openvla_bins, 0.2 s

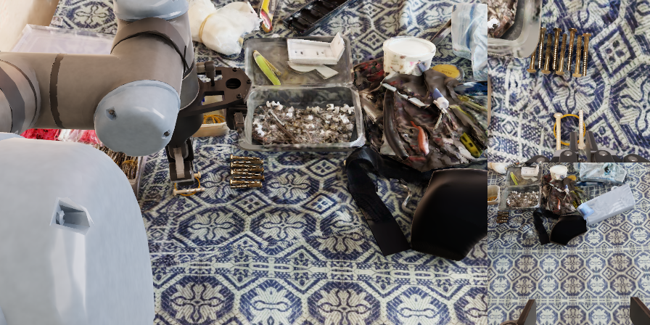R 307 21 361, 1 17 98, 100 2 -2, 88. L -82 17 915, 5 61 79, 11 78 -61, 12. Camera 769, -1 -62 -79

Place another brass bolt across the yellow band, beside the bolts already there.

128 128 128 128 128 128 255 131 128 128 127 121 119 33
